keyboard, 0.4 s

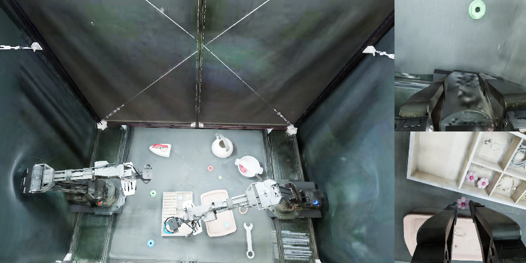R 9 1203 110, 3 100 2, -36 0 93, 13. L -300 1120 262, 0 100 0, 20 0 -98, 39. Camera 1251, 2 90 44, 100 -2 0

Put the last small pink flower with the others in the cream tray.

R> a16 f1 w5 x13
